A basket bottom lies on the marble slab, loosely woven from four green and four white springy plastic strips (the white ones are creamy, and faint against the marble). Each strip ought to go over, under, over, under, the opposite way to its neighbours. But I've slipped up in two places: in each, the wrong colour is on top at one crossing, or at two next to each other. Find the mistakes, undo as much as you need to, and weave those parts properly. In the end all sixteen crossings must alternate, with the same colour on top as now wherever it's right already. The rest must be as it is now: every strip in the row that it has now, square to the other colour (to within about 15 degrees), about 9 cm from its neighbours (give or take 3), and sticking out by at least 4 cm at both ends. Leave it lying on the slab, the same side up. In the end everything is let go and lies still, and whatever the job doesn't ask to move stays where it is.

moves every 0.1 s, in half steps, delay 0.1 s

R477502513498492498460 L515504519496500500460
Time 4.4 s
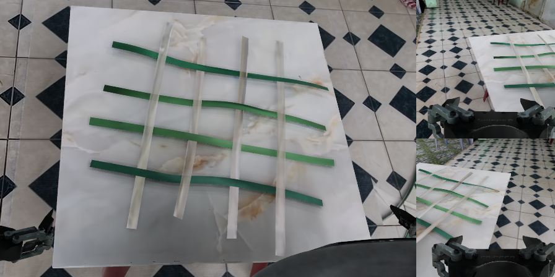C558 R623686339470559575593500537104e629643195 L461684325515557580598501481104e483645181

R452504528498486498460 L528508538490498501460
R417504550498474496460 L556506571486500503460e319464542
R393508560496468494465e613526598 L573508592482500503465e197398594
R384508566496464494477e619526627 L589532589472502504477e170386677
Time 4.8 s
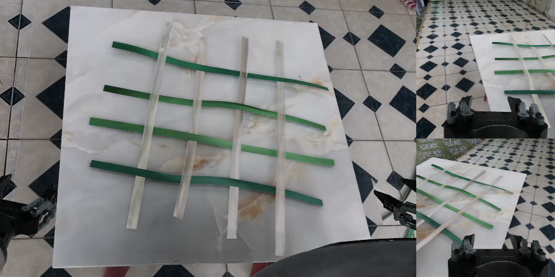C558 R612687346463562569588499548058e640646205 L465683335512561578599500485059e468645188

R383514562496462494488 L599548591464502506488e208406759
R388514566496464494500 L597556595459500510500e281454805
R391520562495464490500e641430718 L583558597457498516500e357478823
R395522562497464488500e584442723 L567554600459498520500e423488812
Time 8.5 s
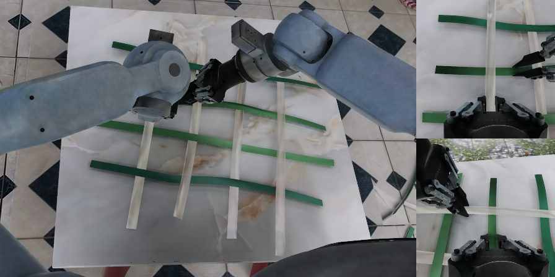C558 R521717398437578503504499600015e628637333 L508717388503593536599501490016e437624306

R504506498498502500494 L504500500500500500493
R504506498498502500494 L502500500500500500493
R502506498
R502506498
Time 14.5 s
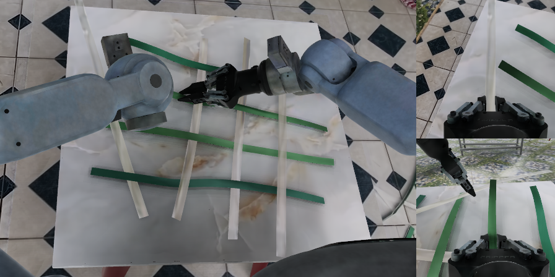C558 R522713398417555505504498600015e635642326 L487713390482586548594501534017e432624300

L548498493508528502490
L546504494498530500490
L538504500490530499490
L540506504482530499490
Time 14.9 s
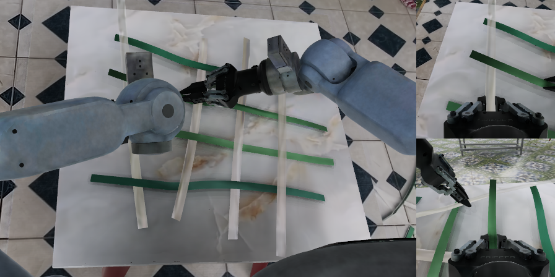C558 R522713398417555504504498600015e635642326 L498714387492584553599501514017e432624300

L520502509488516499490
L517500511490514499490e509500511
L524508501486518499490e511498515
L526504505488518499490
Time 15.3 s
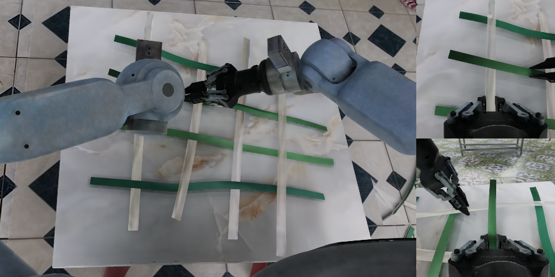C558 R522713398417555504504498600015e635642326 L504715387500590544600501499017e433622303

L512502507494510502490
L510500507494508502490
L514504501492510502490
L512502505494510500490e511472525
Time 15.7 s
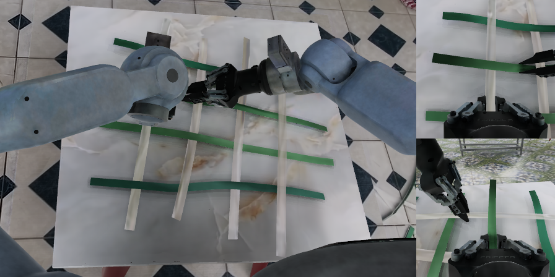C558 R522713398417555504504498600015e635642326 L507716387503593538600501490017e435621306

L506502502496506500490e507466520
R500506500500502492490 L496500506
R500510500499502482490 L500504504
R496506500499498478490 L502504502
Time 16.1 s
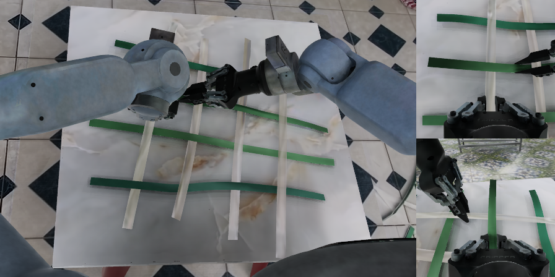C558 R522714398419559505505499600015e635642326 L508717387504593535599501487017e436617309

R494502504499498480490 Le503478512
R496502500501498488490 Le503478510
L498498504
L500498504
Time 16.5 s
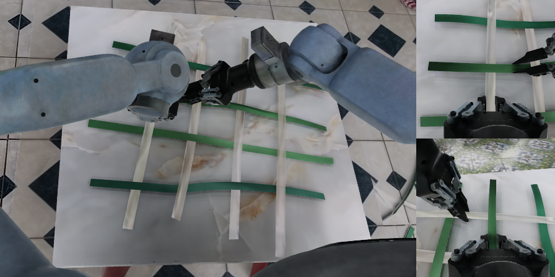C558 R521715398426567504504499600015e633639329 L508718387504594535599501487017e437615310

L502498504
L502498504
L502498504
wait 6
R500496500499500510490 L500492502
R500490500501500520490 L500484504
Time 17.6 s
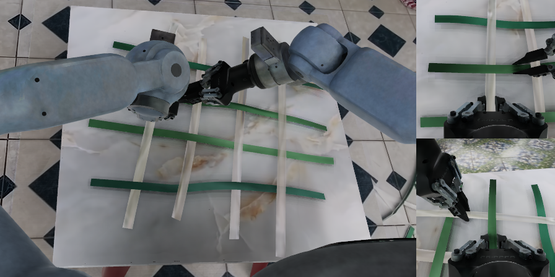C558 R521714398425567504504498600015e633639329 L509717388504593535599501487017e437615311

R504496500499502514490 L501488510
L501496514
L499498514e509478515
L501500510e509474517
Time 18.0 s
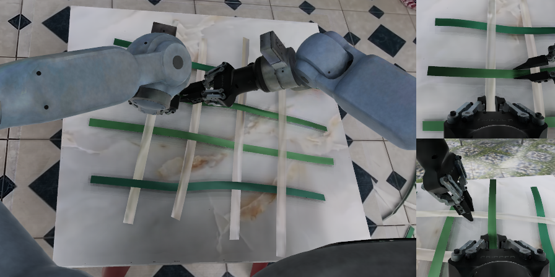C558 R522714398421561504504498600015e635641327 L509716390504593535599501487017e438614312

L499500512
L501502512
L500502506
R498504500500500492490 L500506502
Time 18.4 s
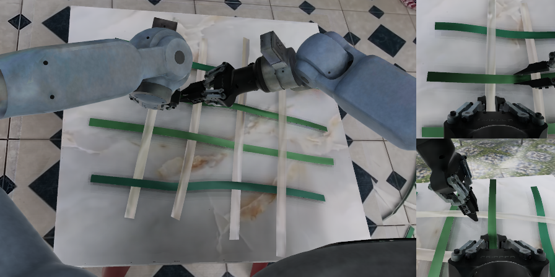C558 R522714398421561504504499600015e634640327 L509716392504593536599501487017e439610314

R498506500499500484490 L500510500e507484510
R498508500499498480490 L500512500e507482512
R498504500501498490490 L500504500
hold
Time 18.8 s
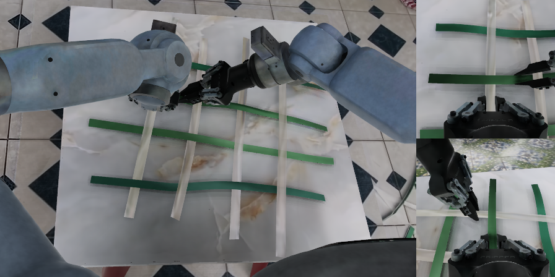C558 R521715398427568504504499600015e633639329 L509717393504593535599501487017e440609315

hold
hold
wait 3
R500500500500500500527 L502500500500500500525
R500500500500500500527 L502500500500500500525
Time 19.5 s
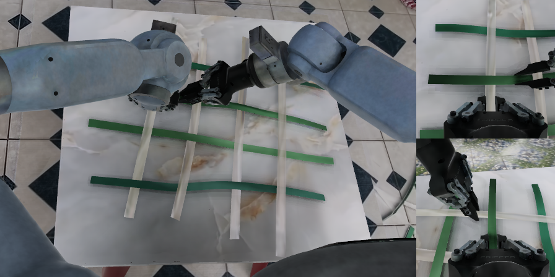C558 R521715398427569503504499600017e633638330 L509717393504593535599501487018e440608315

R500498502500500500521 L500500498500500500520
R498494504500502500506 L496504496500500500506
R498494504 L496504498
R496494502 L494504498
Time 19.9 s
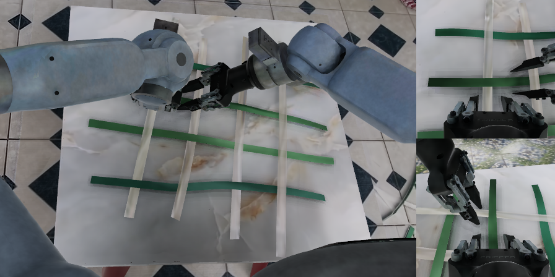C558 R522716397428569503504499600040e633639329 L510717393505593536599500486040e441608316

R498496502 L496504498
L496504498
R500478502 L496482500
R500458502 L498460500
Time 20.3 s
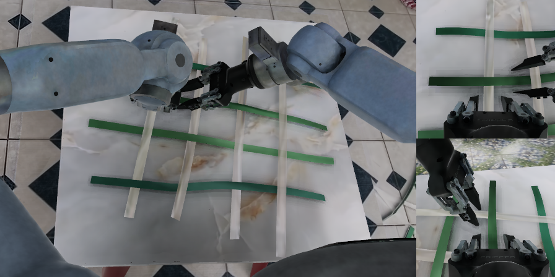C558 R521715397428569504504499600040e634638329 L509717392504593536599501487040e440608315

R517446491496520496500 L516448501502516498500
R533446476490542491500 L532448496506534494500
R545462450488546491500 L541462488506538492500
R543472440488544493500 L547474482504538492500e494458500
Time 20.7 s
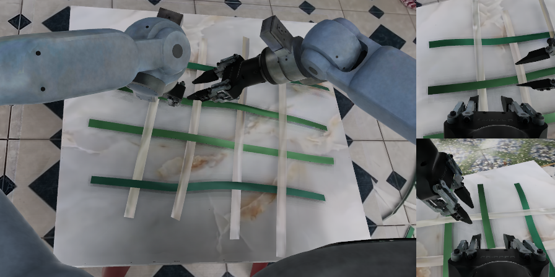C558 R528706397434573516527503596040e643636325 L513708392512592537596499472040e437603314

R549484439488546493500 L555482481504538494500e504456508
R559490443491544487500 L549484485506538496500
R557494441489544487500e545448488 L555490481506540494500
R555496443489544489500 L555492481504538494500e513466515
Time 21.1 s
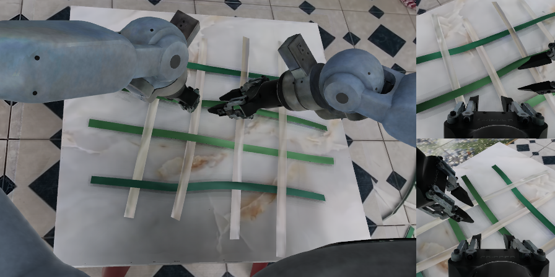C558 R539703388445578530557509582040e656628320 L522705389525590535586496449040e437598314

R555498443489546489500 L555494479504538494500e521460521
R555502443488548491500 L553494485506540494500
R553504445488546491500e511496491 L549500485506538494500
R555506447488546491500e506490498 L551500485506536494500
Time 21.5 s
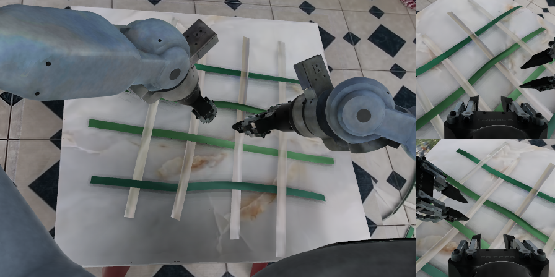C558 R553703377467585541586509551040e661629315 L535704384540587528565495424040e440592317

R557506451491548489500 L553500483504538494500e533478526
R557510449488548491500 L553502485504538494500e539478528
R553518445486548491500 L549504489506538496500
R555520451488548491500 L549506485506538494500
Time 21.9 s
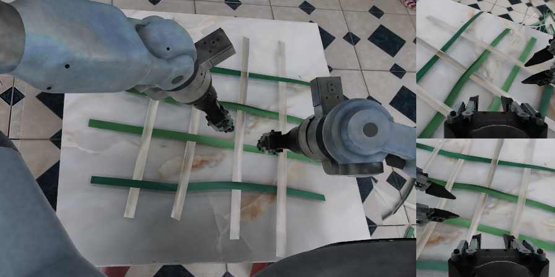C558 R567705368490590542599504515040e661629314 L547704379551584518541495409040e446590322

R538522460490536493500 L553508485506538494500
R528524471492526496500e491496514 L551512485506536494500
R511514487496514498500e495480520 L551516483504536494500e537526522
R506504498 L549520485504538494500e539532522
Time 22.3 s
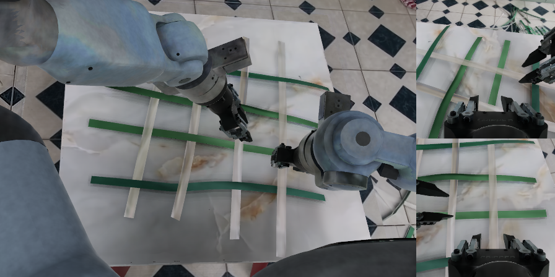C558 R574709360503593537599501490040e660631314 L557706375559581507513499401040e454591326

L541518490504530494500
L528516496504520496500
Re499476516 L512510499502510498500
Re499476516 L504504498
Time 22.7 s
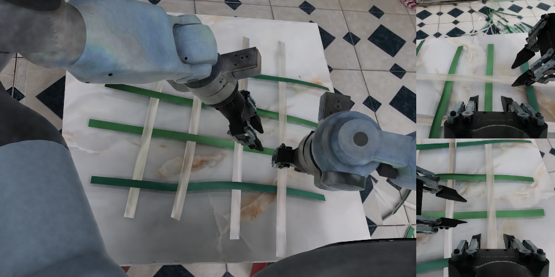C558 R574709360504593537599500489040e659629316 L564709373562579498494501400040e460596330

R502498504
hold
hold
hold
